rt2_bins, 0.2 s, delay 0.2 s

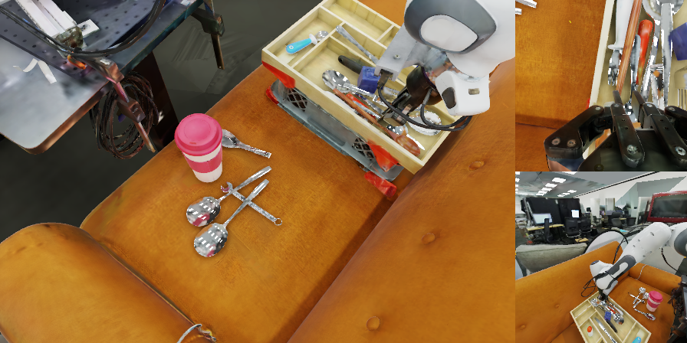R 617 182 151, -27 1 -96, 3 100 0, 19. Camera 611 -325 730, -25 38 -89, 85 53 -1

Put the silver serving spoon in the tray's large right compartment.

0 130 126 149 128 128 129 201
